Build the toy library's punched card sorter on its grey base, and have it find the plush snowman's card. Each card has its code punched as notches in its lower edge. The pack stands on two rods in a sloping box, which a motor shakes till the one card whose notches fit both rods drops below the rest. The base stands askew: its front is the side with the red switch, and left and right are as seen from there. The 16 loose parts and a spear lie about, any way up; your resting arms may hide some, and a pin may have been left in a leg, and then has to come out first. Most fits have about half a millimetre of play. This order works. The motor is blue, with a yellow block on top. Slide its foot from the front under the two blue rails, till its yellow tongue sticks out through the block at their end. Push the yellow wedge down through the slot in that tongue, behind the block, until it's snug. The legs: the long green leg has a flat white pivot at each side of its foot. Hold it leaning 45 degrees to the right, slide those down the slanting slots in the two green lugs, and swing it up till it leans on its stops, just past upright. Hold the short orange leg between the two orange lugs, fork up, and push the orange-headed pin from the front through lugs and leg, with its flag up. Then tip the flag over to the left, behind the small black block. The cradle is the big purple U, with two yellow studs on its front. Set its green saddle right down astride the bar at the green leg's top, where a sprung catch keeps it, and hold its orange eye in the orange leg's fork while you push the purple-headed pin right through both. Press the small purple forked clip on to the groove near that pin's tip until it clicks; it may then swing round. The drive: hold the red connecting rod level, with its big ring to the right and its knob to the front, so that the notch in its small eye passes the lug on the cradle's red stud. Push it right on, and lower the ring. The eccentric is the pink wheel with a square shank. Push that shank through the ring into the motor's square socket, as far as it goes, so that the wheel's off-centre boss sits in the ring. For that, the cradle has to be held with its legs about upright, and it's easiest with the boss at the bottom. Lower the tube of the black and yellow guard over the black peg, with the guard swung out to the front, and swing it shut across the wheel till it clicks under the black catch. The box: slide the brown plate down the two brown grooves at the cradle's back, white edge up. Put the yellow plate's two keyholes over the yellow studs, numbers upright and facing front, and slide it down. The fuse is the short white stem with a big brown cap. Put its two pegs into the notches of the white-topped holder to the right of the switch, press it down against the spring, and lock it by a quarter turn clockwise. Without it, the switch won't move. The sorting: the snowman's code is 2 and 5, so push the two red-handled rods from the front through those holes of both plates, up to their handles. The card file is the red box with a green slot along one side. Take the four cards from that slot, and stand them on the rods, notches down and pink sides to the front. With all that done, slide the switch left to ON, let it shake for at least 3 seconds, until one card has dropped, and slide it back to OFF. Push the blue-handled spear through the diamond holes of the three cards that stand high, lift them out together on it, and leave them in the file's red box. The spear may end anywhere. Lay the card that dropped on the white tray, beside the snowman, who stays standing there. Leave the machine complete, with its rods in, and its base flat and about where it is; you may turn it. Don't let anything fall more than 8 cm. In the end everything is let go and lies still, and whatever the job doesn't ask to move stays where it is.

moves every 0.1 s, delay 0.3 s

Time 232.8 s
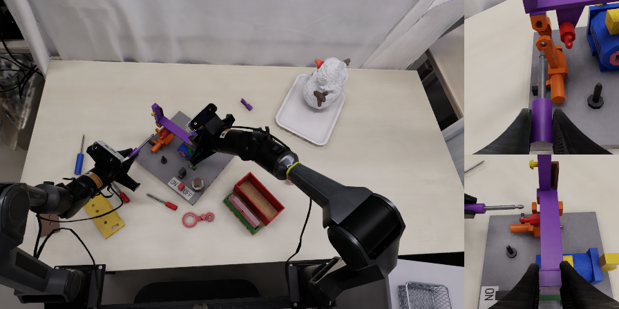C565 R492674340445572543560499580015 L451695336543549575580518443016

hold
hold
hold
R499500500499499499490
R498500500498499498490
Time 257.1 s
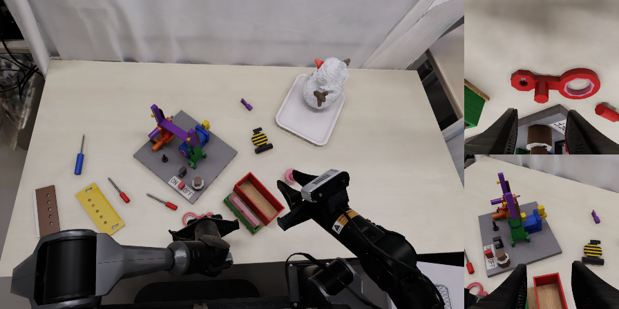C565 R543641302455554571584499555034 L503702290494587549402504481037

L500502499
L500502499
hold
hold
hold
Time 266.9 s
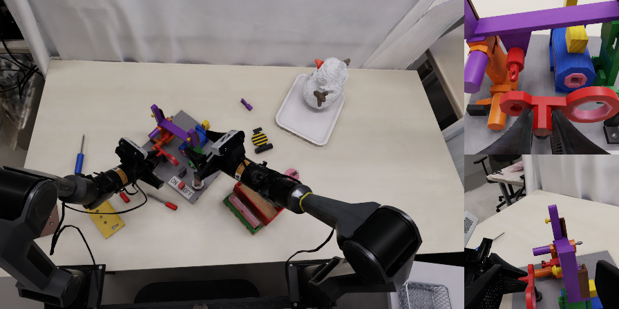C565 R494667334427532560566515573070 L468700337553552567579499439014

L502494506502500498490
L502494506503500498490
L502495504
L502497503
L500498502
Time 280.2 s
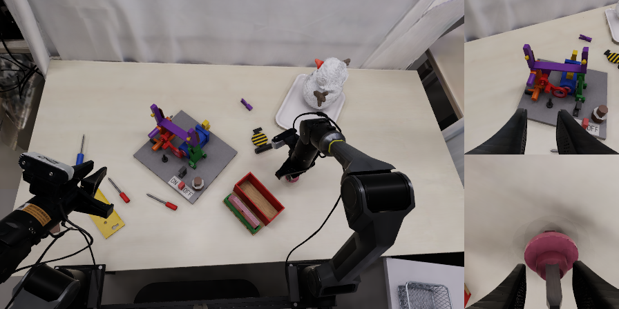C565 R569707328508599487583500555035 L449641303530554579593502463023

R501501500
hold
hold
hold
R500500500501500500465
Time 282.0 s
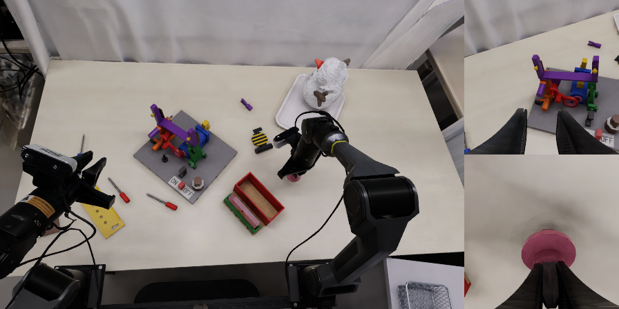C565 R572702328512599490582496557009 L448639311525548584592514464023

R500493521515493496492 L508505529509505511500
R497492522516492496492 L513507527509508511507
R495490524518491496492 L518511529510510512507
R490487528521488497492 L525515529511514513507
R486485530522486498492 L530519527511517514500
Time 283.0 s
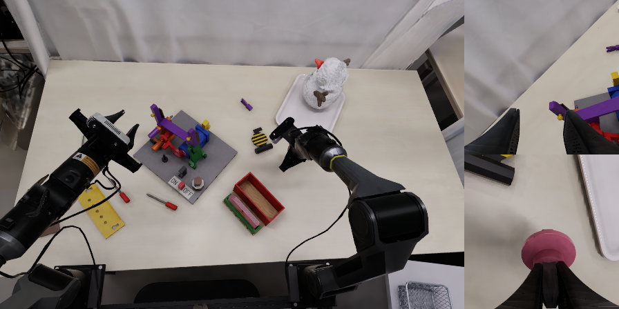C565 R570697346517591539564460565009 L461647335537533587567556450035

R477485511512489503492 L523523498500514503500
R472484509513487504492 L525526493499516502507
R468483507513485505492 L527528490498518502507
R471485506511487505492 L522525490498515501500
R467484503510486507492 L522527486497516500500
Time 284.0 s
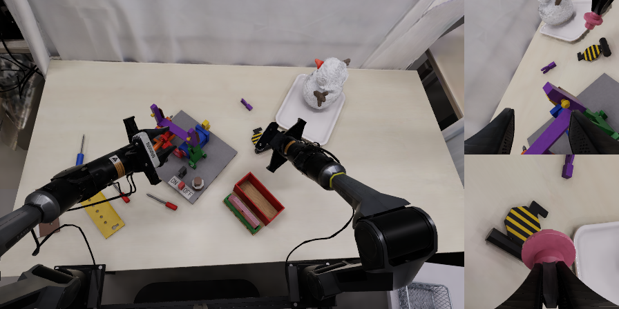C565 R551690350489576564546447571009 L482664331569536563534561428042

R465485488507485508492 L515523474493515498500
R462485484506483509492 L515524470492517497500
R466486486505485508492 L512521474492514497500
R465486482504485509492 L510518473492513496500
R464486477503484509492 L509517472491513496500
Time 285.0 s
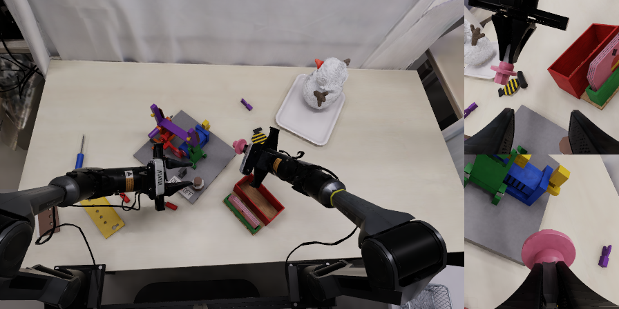C565 R527685337451565559526447581009 L493677314590536525505549413042

R472489466499484509492 L500505493496502499500
R474489468499486508492 L499504495
R477490469499487508492 L499504496
R481491474499489507492 L499504497497499499500
R485491477499490506492 L499504497497499499500
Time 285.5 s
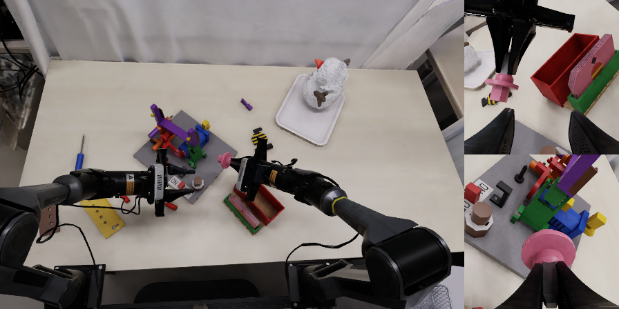C565 R517683324434561545513451586009 L494678310592535519501546411042

R487491480499491505491 L499503498
R489492485500493504491
R490492487500495504491
R492493489500496503491
R492493490500496503491
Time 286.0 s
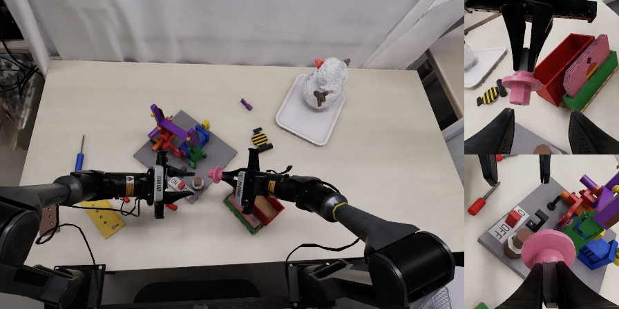C565 R513682315426558534505454589009 L494679309592535518501544410042

R492493490500496503491
R492493489500495503491
R493493490500495503491
R494493493500497503491
R495493495500498503491
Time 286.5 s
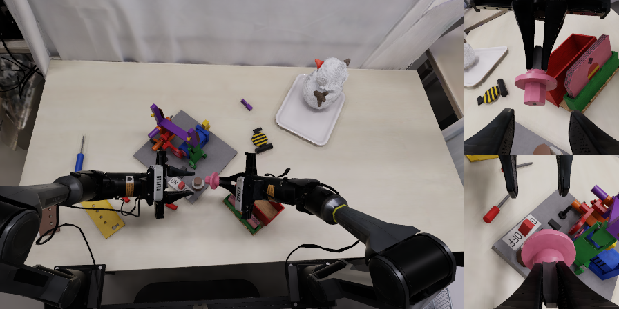C565 R511682311424557530502455589009 L494679309592535519502544410042

R496493497
R496493498
R497494499
R497494499
R497495499
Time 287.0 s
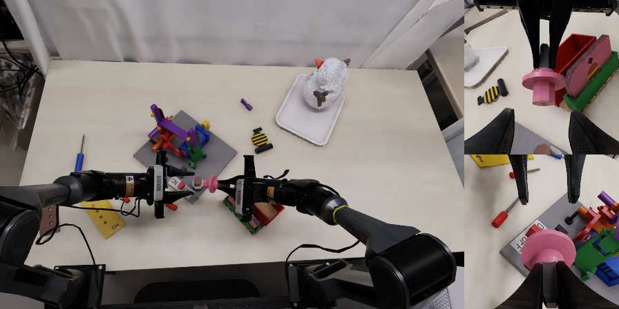C565 R510682309422557528500456590009 L494679309592535519502544410042

R498496500
R499498500
hold
hold
hold
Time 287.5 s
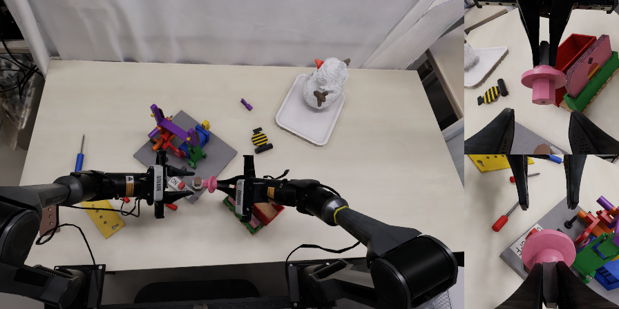C565 R510681309421555527500456590009 L494679309592535519502544410042

L509503501500501499500
L515506501
L518506502500502498500
L518504503
L516502504
L514501503
L511501502
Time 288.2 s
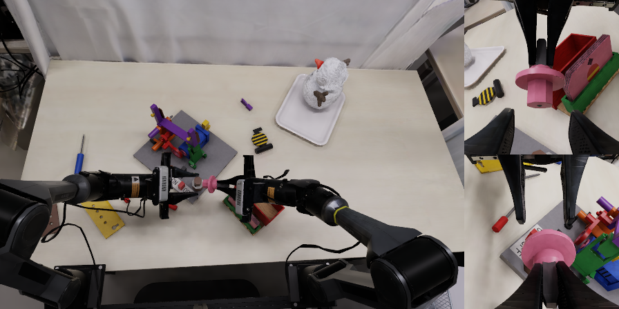C565 R510680309421555527500456590009 L498682310592534517502542409042

L510501502
L510501503
L511501503
L510501503
L507501502
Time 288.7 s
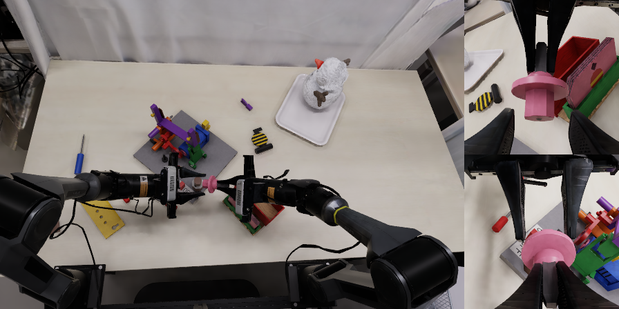C565 R510680309421555527500456590009 L502683310593533517502542409042

L504501502
L503500502
L502500502
L502500502
L502500501
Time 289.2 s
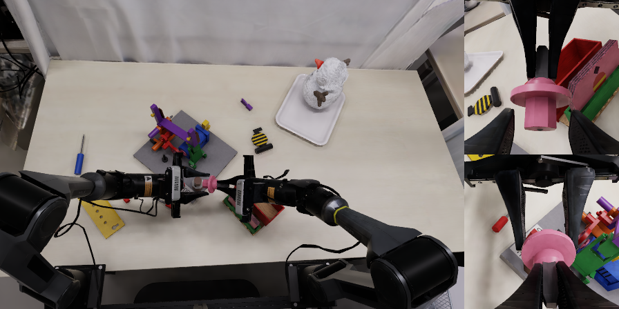C565 R510680309421555527500456590009 L504684311593533517502543410042

L502500501
hold
hold
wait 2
L500500500499500499460
L500500500499500499460
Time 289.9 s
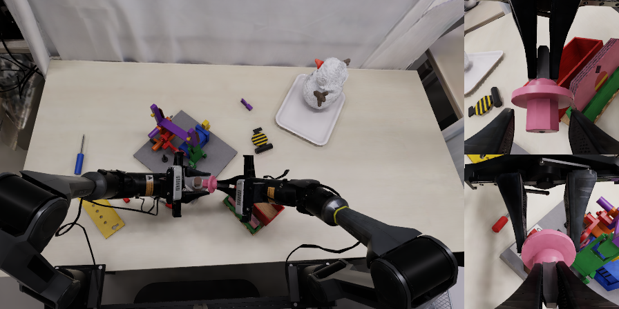C565 R510680309421555527500456590009 L504684311593533517501543410042

L500499500499500499474
L500499500500500499479
L500499500500500499479
L500499500500500499479
hold
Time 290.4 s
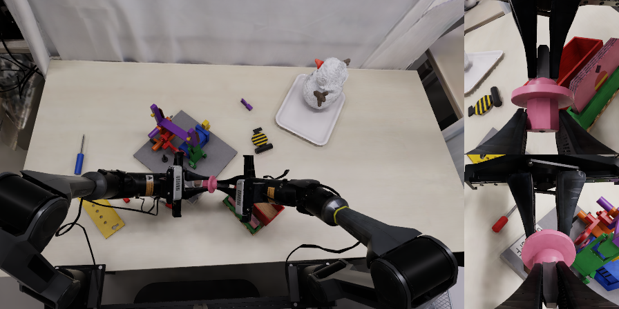C565 R510681309421555527500455590009 L504684311593533517501543410022

hold
hold
hold
R499499500500500500518
R499499500500500500518
R499500500500500500513
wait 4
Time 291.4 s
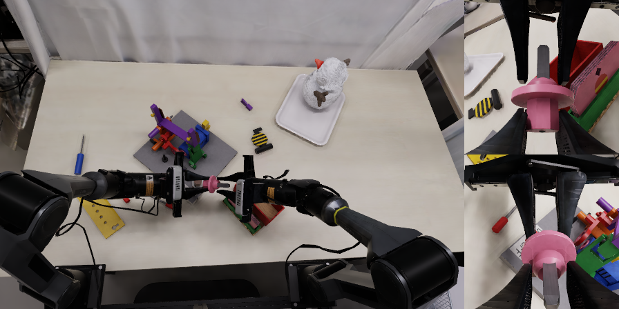C565 R510680309421555527500455589026 L505684311593532517501543410022

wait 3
R510494498
R519487495
R525478501503504500500
R527475507505506500500
R520483507504505500500
R514483519506509500500 L497500500499498501490
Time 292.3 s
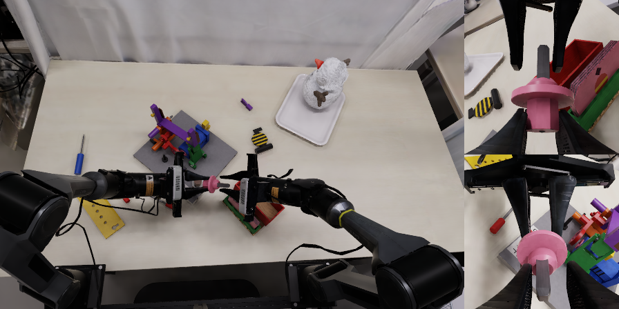C565 R513676309421554529501454589026 L505684311593532517501543410022

R508481528509511500500 L495498502498496501490
R506481532510512500500 L495497504498495500490
R508480537510514501500 L492494507497491499490
R508479538509515501500 L489493509496488499490
R509480537508515500500 L487493509495487500490
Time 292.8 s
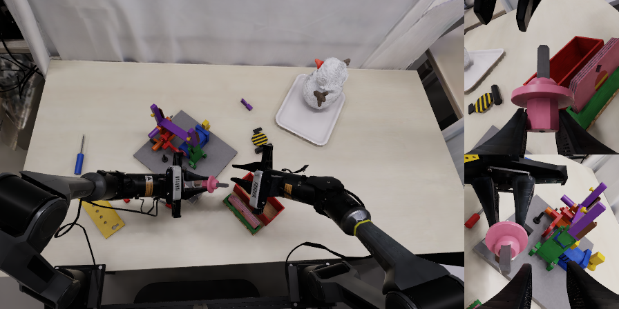C565 R518668317425549544513446583026 L503684311592534519503542409022

R510481538506516500500 L484493510494485500490
R511483539505517500500 L482494509494484500490
R511486537503517500500 L482495509494484499490
R511488539501518500506 L480496509493484499490
R512488541499520500506 L478497509492482499490
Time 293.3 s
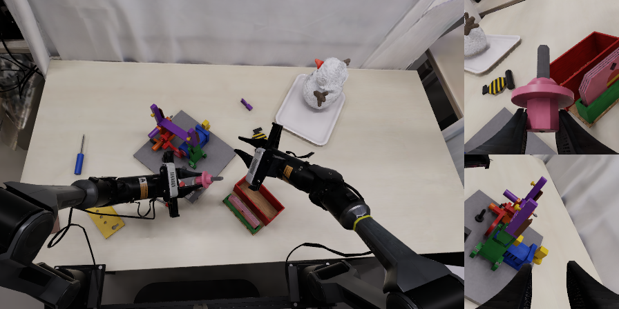C565 R521657334436541565532437571026 L498682313587536534521535409022

R510492533498517500500 L481497508493485499490
R509496531495518500500 L479501509492484499490
R507499532492519501500 L476504509490482498490
R502505528486519501506 L474510511488480499490
R497510523483518502506 L474514512487479500490
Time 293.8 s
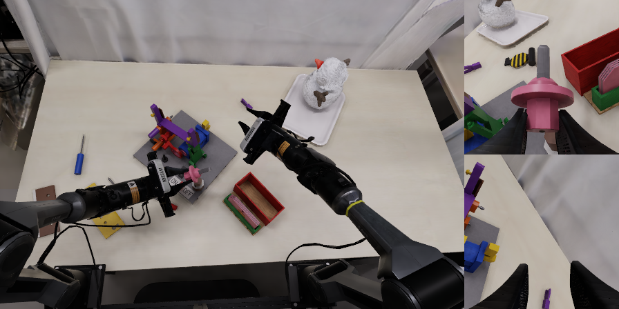C565 R524652347451540578548438562031 L490682315579540546538527412022

R488517512479514502505 L477520514486480501490
R482521504477511502500 L479525514485481502490
R474523493475506502500 L481531515484482503490
R469524486474503504500 L482537514483483504490
R467521481476499503500 L486535513485485504490
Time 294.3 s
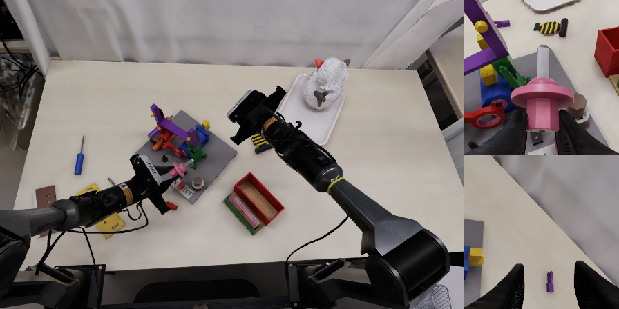C565 R520655356467556576565455561038 L480689320564551558561513422022

R465518477478497504500 L489531512487487503490
R472514480483496502500 L493523509491490502490
R476511482486496502500 L495516507493493502490
R480508484488496501500 L497512505495495501490
R482507485490496501500 L498509505496496501490
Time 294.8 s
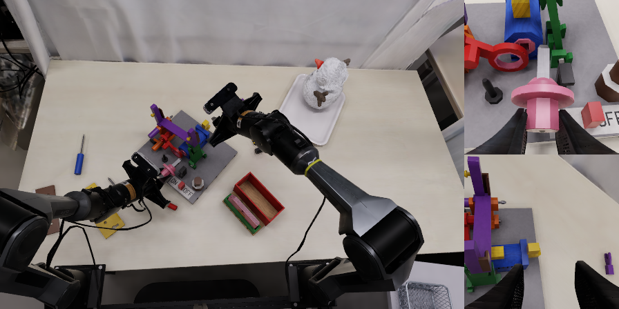C565 R505662348464576553567482572039 L473704323547567557576501435022

R485506486491496501500 L499508504497496500490
R490505490494497501500 L500505504498497500490
R492504492495497500500 L501502504
R493504493496497500500 L502500504
R493504493496497500500 L503499503
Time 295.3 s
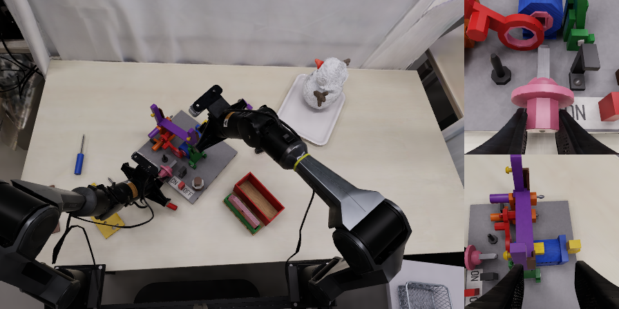C565 R499663343459581542565493576039 L471708323543571556580499440022

R493504493496497500500 L503499503
R494503493496497499500 L503499503
R494503493496497499500 L502499502
R496503495498498499500
R499503497
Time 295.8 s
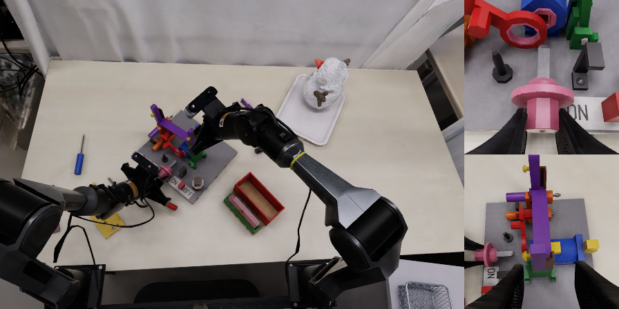C565 R496664340457582537563498578039 L471708324543571556580499440022

R500503499
R501503500
R501503500
R501503500
R501502500
R501502500
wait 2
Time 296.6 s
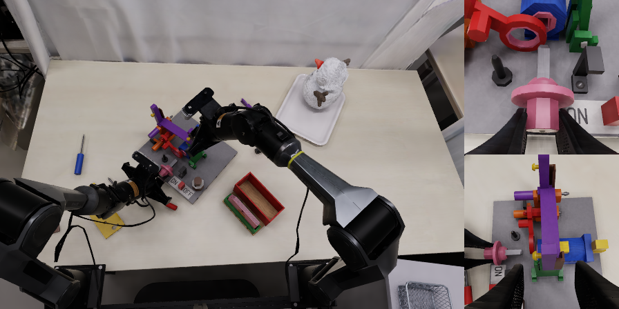C565 R494664339456583535562499579039 L471708324543571556580499440022

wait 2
R496507503
R493513506
R492514508
R491511508
R491508508
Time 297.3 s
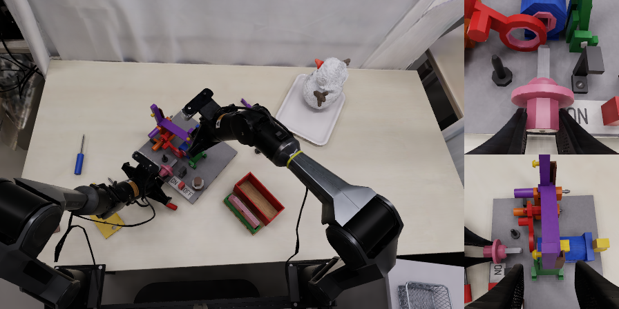C565 R494667339458584534561499579039 L471708324543571556580499440022

R492505507
R493504506
R493503506
R493503506
R493503506
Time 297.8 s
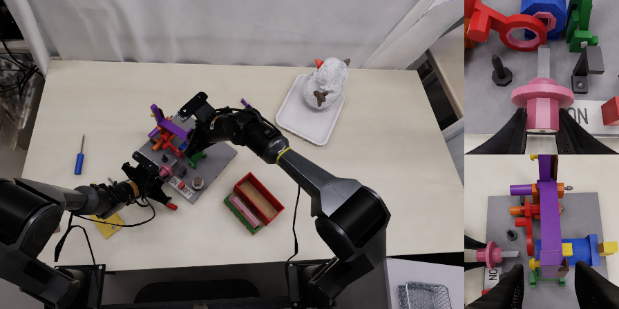C565 R492672341458584533561499579039 L471708324543571556580499440022

R493502505
R494500504
R495498503
R496496502
R497496502
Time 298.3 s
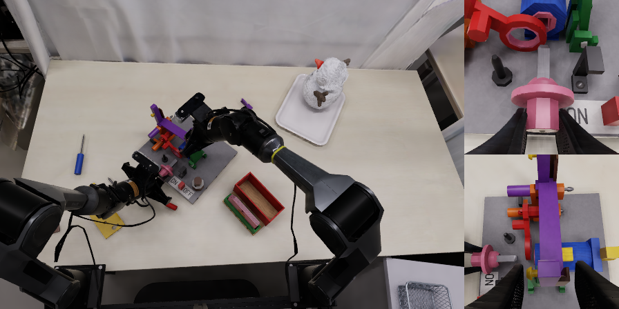C565 R491675343458584534561499579039 L471708324543571556580499440022

R497496502
R497496502
R498497501
hold
hold
hold
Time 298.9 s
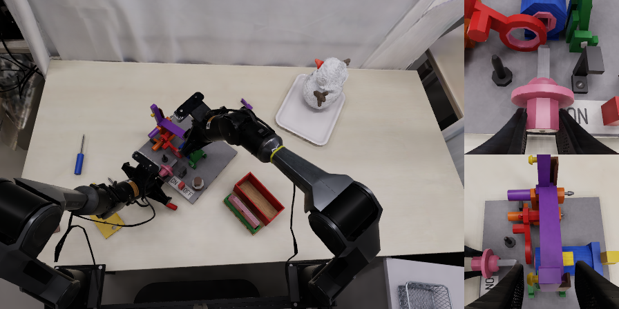C565 R490674343457583535561499579039 L471708324543571556580499440022

R500500500500500500461
R500500500500500500461
R500500500500500500477
R500500500500500500486
R500500500500500500486
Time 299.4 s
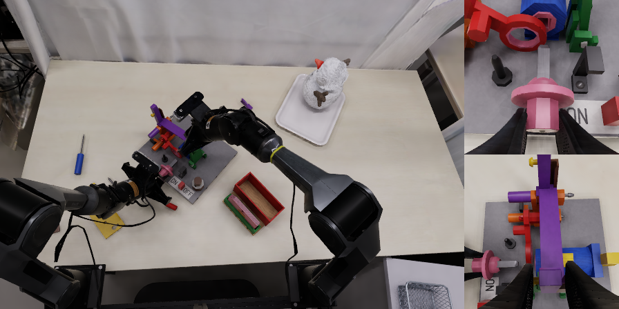C565 R489674343457583535561499579015 L471708324543571556580499440022

R500500500500500500486
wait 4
R503500499
R506499499
R508499497
R509499495
R509499494
R509499495
R509500494
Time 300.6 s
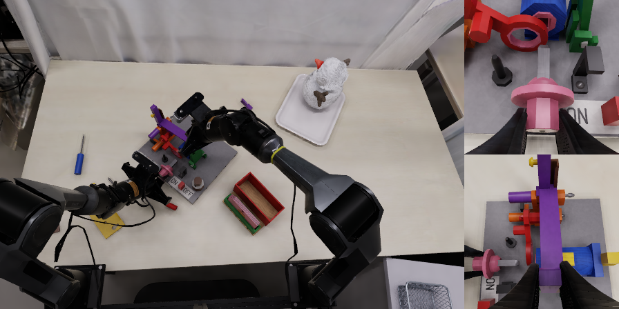C565 R490674343457583535561498580015 L471708324543571556580499440022

R509500494
R508500496
R506500497
R505500498
R504500498
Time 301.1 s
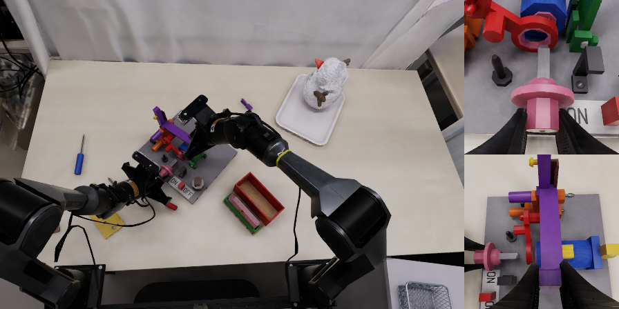C565 R492674341457583535561498579015 L471708324543571556580499440022

R504500499
R504500499
R504500499
R503500499
hold
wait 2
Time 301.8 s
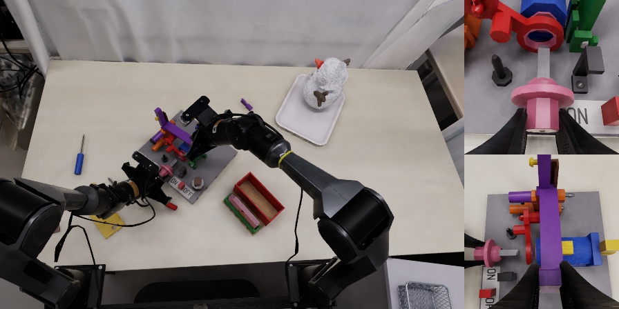C565 R493674340457583534561499579015 L471708324543571556580499440022

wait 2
L503500503
L505500506
L507500509
L507500509
L507500509
L507500509500499501490
L506500508
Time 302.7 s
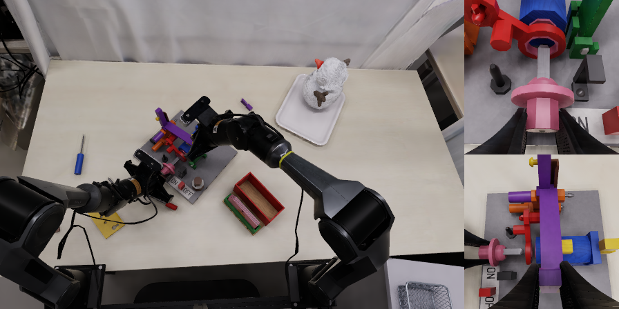C565 R493674340457583534561499579015 L473708327543571556580499440022

L505500506
L504500505
L504500505
L504500505
L505500506
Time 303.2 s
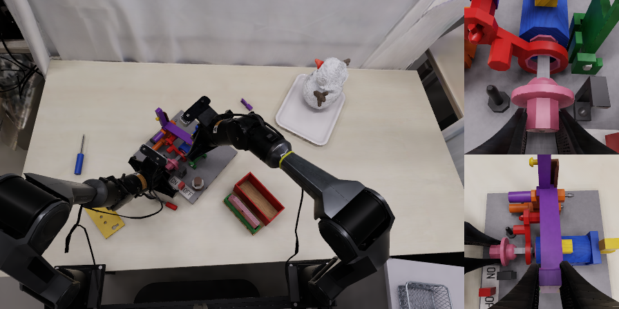C565 R493674340457583534561499579015 L476708330542571556581499441022

L505500506
L506500507
L504500505
L502500503
hold
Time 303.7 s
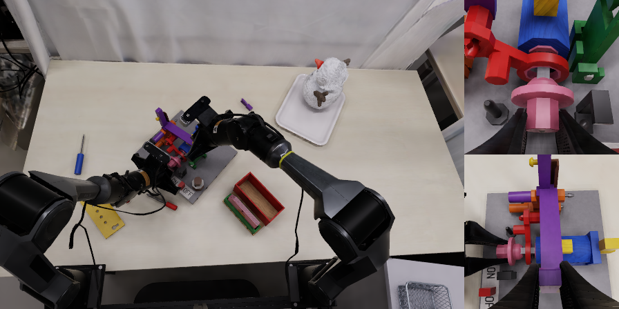C565 R493674340457583534561499579015 L477708332542571556580500441022

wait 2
L502500501
L502500502
L503500502
L503500503
L503500503
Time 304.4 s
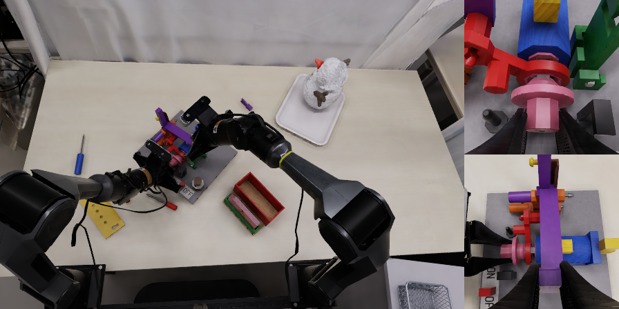C565 R493674340457583534561499579015 L478708333542571556580500441022

L503500503
L504500504
L504500505
L505500506
L506500507
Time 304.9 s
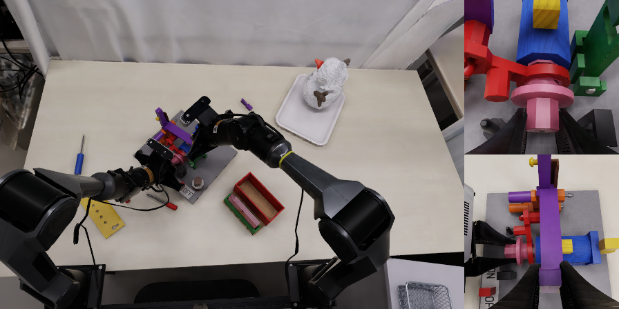C565 R493674340457583535561499579015 L479708334541572556581500441022

L505500506
L502500503
L502500503
L502500503
L502500503
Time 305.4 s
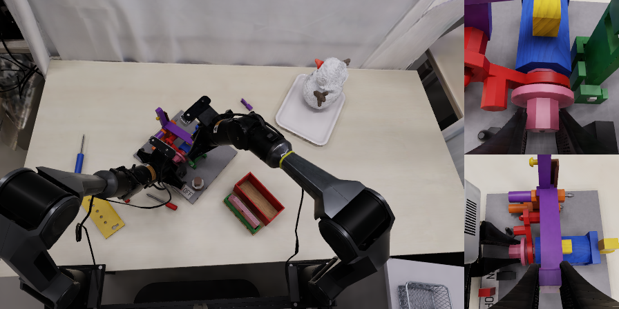C565 R493674340457583535561499579015 L480708335541572556581500441023

L502500503
L502500503
L502500503
L502500503
L502500503
L502500503
L502500503
L502500503
L502500503500501500514
L502500503500501500508
L502500503501501500505
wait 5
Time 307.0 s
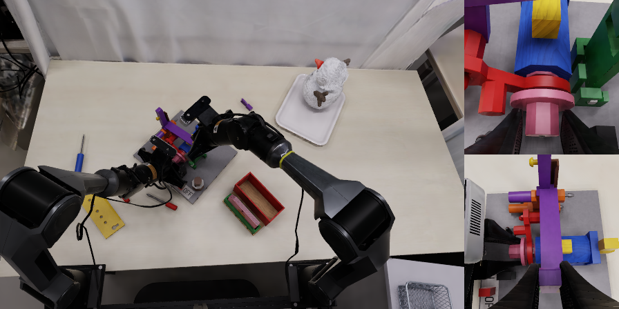C565 R493674340457583535561499579015 L481708336542572556580500441029

hold
hold
hold
R500500500500500501520
R500500500500500501520
